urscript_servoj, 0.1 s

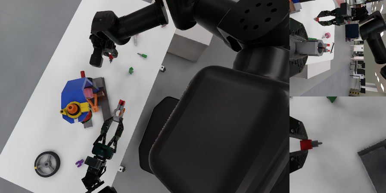R joints -47 -36 69 -67 24 21 66, 476 -276 43, -1 -2 -100, 99 16 -1, 22. L joints 0 40 -36 -89 22 -21 -54, 288 25 182, 4 -98 -20, -100 -4 0, 26. Camera 161 16 958, 7 -16 -98, -93 -38 0
servoj([-0.8234, -0.6237, 1.2108, -1.1711, 0.4186, 0.3600, 1.1496]) # right
rq_move(196) # right
servoj([0.0012, 0.7051, -0.6265, -1.5468, 0.3780, -0.3734, -0.9426]) # left
rq_move(185) # left

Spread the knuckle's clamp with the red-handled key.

servoj([-0.8283, -0.6347, 1.2067, -1.1924, 0.4207, 0.3682, 1.1561]) # right
rq_move(255) # right
rq_move(255) # left
